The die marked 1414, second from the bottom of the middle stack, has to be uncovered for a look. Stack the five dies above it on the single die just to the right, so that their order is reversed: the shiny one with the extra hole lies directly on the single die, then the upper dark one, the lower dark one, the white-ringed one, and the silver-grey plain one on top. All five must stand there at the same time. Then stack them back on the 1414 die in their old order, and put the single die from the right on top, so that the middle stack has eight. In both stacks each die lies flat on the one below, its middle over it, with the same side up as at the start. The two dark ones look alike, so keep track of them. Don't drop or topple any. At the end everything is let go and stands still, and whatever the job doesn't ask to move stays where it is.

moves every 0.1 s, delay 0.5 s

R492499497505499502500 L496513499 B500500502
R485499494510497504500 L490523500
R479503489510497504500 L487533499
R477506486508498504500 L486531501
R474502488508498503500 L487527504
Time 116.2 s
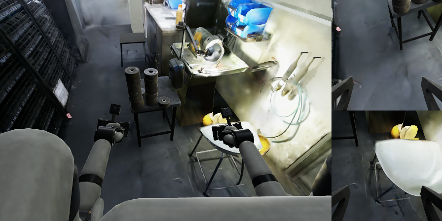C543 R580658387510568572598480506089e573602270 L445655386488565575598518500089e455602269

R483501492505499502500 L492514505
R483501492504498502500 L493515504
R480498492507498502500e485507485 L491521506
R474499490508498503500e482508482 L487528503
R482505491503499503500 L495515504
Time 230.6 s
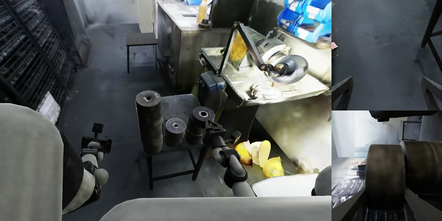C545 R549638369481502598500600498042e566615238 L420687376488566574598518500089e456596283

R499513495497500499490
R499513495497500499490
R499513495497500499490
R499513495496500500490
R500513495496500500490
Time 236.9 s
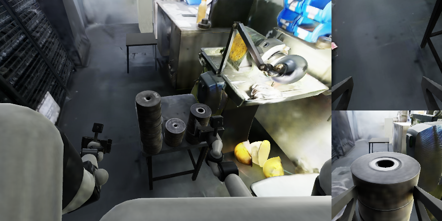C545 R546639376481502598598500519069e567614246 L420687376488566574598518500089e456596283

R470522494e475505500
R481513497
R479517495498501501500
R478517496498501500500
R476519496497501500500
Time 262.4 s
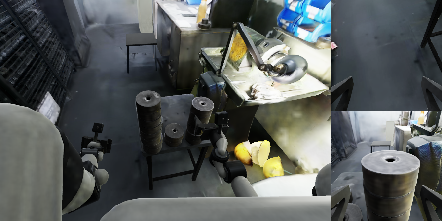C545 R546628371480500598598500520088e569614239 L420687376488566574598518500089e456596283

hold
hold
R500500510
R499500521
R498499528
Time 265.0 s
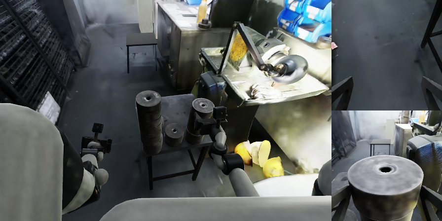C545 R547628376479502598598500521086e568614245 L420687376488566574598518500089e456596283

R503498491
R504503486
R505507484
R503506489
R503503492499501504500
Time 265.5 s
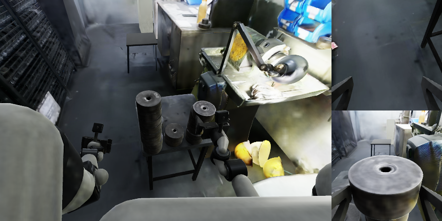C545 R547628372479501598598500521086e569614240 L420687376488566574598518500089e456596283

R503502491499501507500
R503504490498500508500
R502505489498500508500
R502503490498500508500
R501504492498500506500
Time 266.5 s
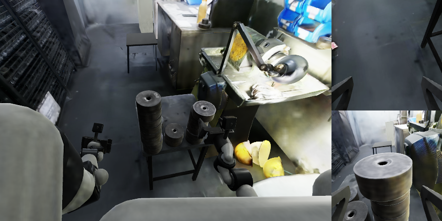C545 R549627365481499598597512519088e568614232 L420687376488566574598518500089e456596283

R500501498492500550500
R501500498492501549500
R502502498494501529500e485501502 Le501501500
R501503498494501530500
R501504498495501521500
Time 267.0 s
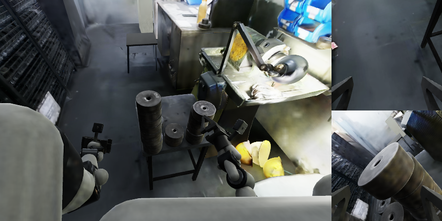C545 R549629364480501598564576513088e559616230 L420687376488566574598518500089e456596283

R501504499497501509500
R501505498
R500504498
R500504498
R500504498
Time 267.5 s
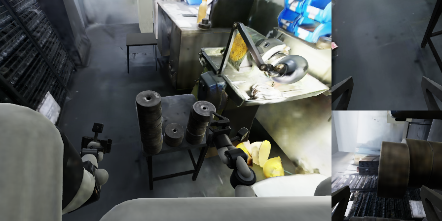C545 R550626364480499598505600502088e549616232 L420687376488566574598518500089e456596283

R500504498
R500503498
R500502499
hold
hold
hold
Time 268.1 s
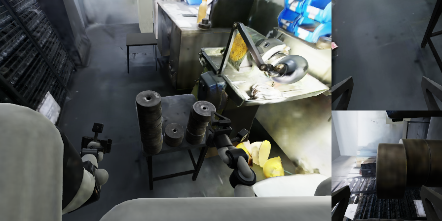C545 R550627364480500598501600501088e547616233 L420687376488566574598518500089e456596283

R500501500500500500487e506501498 Le501501500
R498501507500500500487
R495503514500500499492
R494501518
R495497518
R497496513502500500460
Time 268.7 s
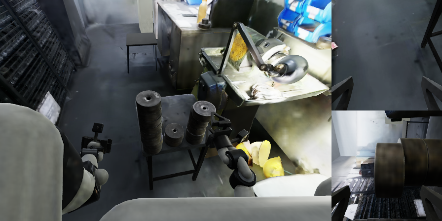C545 R550627364481500598500600500086e547616233 L420687376488566574598518500089e456596283

R498497509502500500460
R500496505502500499466
R500501502499500499486
R500502501499500499487
R500502501499500499487
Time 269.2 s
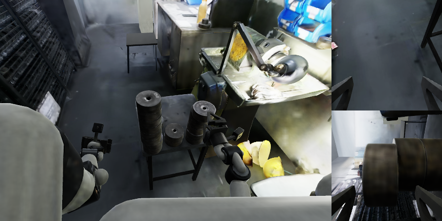C545 R548630369481502598500600498068e548617237 L420687376488566574598518500089e456596283

R500492504
R500492504e506501503 Le501501500
R499484507
R500484506
R500488505
R500489504503500500490
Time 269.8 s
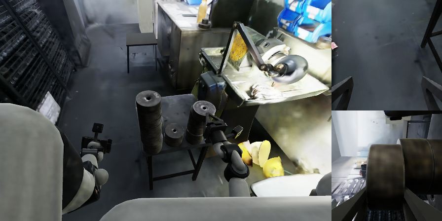C545 R548629370481500598500600500041e548617238 L420687376488566574598518500089e456596283

R500489504503500500490
R500489504503500500490
R500489504503500500490
R500490503503500500490
R500490503503500500490
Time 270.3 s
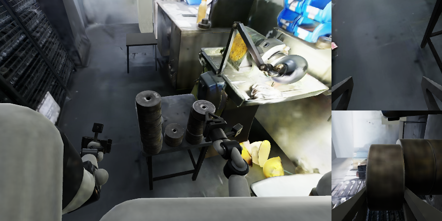C545 R547628371481504598500600496041e548617239 L420687376488566574598518500089e456596283

R500491502
R500492502
R500492502
R500492502
R500492502
R500493502
R500493502
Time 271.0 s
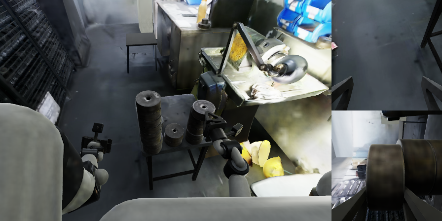C545 R547628371481504598501600496041e549617239 L420687376488566574598518500089e456596283

R500493502
R500493502
R500494502
R500494502
R500494501
R500494501
R500494502
R500494501
R500495501
R500495501
R500495501
R500496501
R500496501
R500496501
R500497501
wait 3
R499494500
R498489498
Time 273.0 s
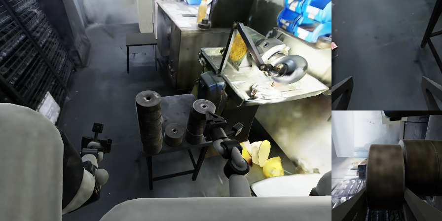C545 R547627371481503598501600497041e549617239 L420687376488566574598518500089e456596283

R499491498e504501498 Le501501500
R490491489
R481494480
R483499482497499500490
R492507491497499500490e504500491 Le501501500
R491512487496500499490
R493512487496501499490e506500486 Le501501500
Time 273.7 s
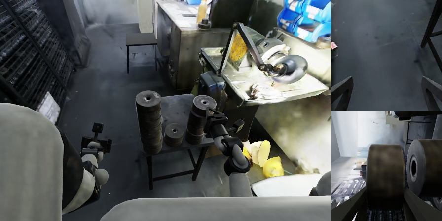C545 R547621371481500598501600500041e549617239 L420687376488566574598518500089e456596283

R480508481
R477508478
R486508483e502498483 Le501501500
R485510482
R492509487e508498488 Le501501500
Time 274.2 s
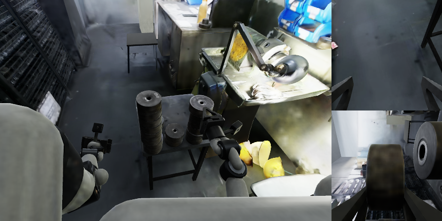C545 R541618366482500598500600500041e549616233 L420687376488566574598518500089e456596283

R482506481
R486506486e509498488 Le501501500
R484506483
R493507489e511498491 Le501501500
R487516489
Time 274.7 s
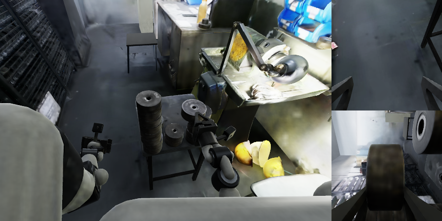C545 R533618359481501598500600499041e550615226 L420687376488566574598518500089e456596283

R490516493e510499497 Le501501500
R492514495e513499500 Le501501500
R487521493498499497490
R488520494499500497490
R489530501499499497490
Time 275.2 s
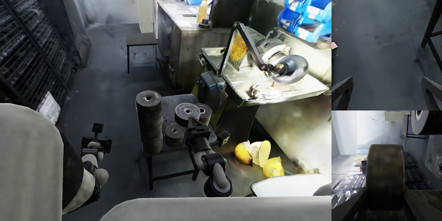C545 R526618353481501598499600499041e553614222 L420687376488566574598518500089e456596283

R494538509
R498539513498501497490e499504517
R499537514e499504518
R497533515
R497531515
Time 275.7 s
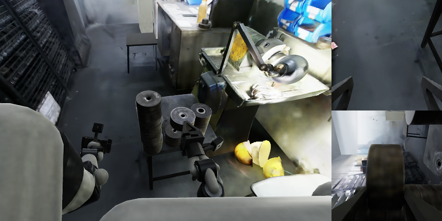C545 R521623351481500598499600500041e557614223 L420687376488566574598518500089e456596283

R498529513
R498526510
R497521508
R497517507
R497514506
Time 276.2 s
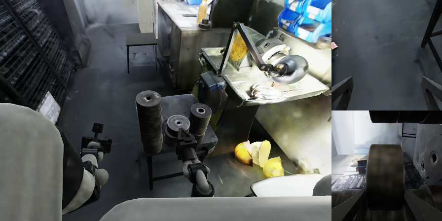C545 R520641358481502598500600498041e555615231 L420687376488566574598518500089e456596283

R497509503
R497508502
R497509502
R498512502
R498512502
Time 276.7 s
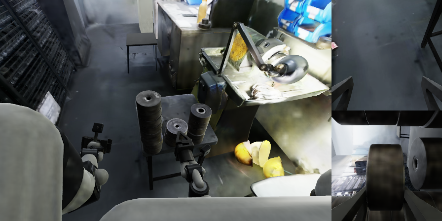C545 R519651362481502598500600498041e553616237 L420687376488566574598518500089e456596283

R497512501
R496510501
R497506500
R498504500
R498503500
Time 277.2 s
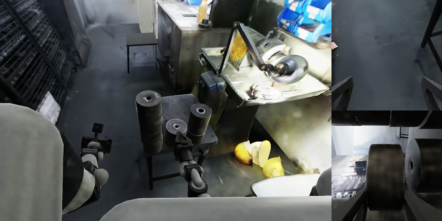C545 R519654364482501598500600499041e552616240 L420687376488566574598518500089e456596283

R498503499
R498504499
R497504499
R497504498
R498504498
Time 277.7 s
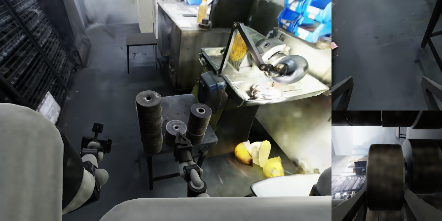C545 R519656364482502598500600498041e552616241 L420687376488566574598518500089e456596283

R499503498
R499503498
R500503498
R500503499
R500502499
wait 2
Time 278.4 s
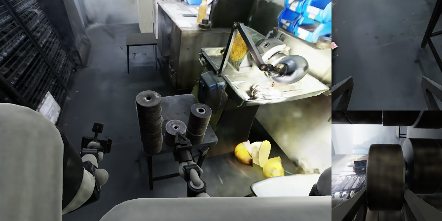C545 R519656364481502598501600499041e551616241 L420687376488566574598518500089e456596283

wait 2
R502501501
R505502501
R505507501
R503510501
R501513498
R500511497
R501513496
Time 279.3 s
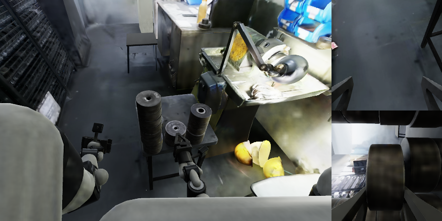C545 R519657364481502598501600498041e551616241 L420687376488566574598518500089e456596283

R502517494
R502516494497499501490
R502515495496499500490
R501515495496500500490
R501515494496500499490
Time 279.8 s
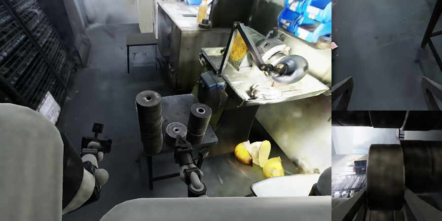C545 R520659363481500598501600500041e551616242 L420687376488566574598518500089e456596283

R502515494496500499490
R501515494496499499490
R501515494496499499490
R501514494496500499490
R501514494496500499490
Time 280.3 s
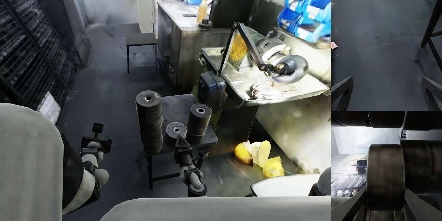C545 R520660364481498598500600502041e551616242 L420687376488566574598518500089e456596283

R501514494496500500490
R500513494496500500540
R501513494496500500540
R501514493496500499540
R501515492496500499520
R501511494497500500507
R501507496
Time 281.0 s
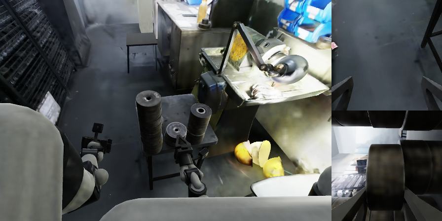C545 R520659364480498598500600502045e551616243 L420687376488566574598518500089e456596283

R500506497
R500504498
R501500492
R502498486
R503497484
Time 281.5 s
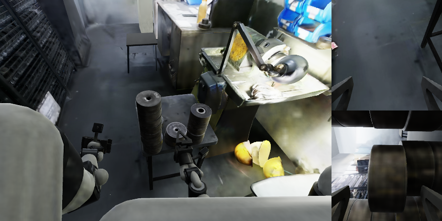C545 R520659364480498598500600502088e551616243 L420687376488566574598518500089e456596283

R502498487497500499500
R502499490494500499500
R502499492494500499500
R502500492495500499500
R501500491494500499500
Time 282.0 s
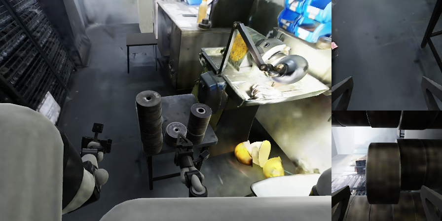C545 R520660361481500598500600500088e552616240 L420687376488566574598518500089e456596283

R501500491494500499500
R501499495497500499500
R501500497503497477500
R500500499507493456500
R499498501509491447500
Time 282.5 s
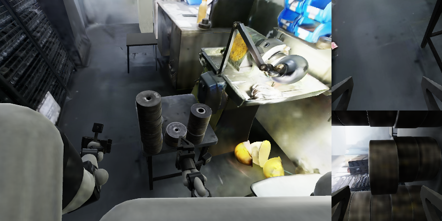C545 R521660356481510598502600491088e554616234 L420687376488566574598518500089e456596283

R503498504510492446500e513499514
R502498503511492447500e510499513
R501499501510492448500
R500499501510492447500
R502497503510492447500e507499509
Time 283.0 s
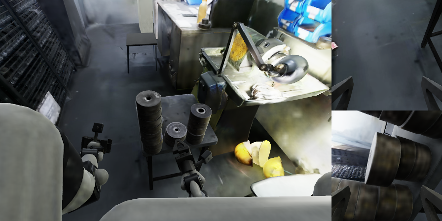C545 R521660353481515597541591494088e557615233 L420687376488566574598518500089e456596283

R502498503506495469500e500501502
R503500502501499491500
R500498501
R500498501
hold
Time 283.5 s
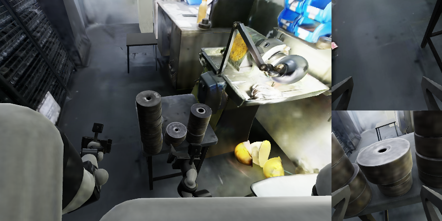C545 R520660353480514597597518517088e563615240 L420687376488566574598518500089e456596283

hold
R498498509501500500481
R497496517501500500481
R496496520501500501490e478504506
R497495520e475504503
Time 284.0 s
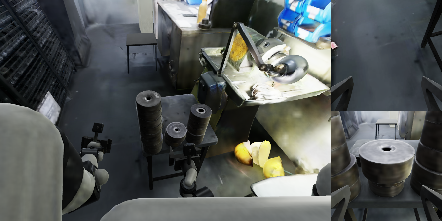C545 R521660354480515597598500520088e564615241 L420687376488566574598518500089e456596283

R496498513
R492503505
R495504506e483502499
R495502508e479502499
R496501510
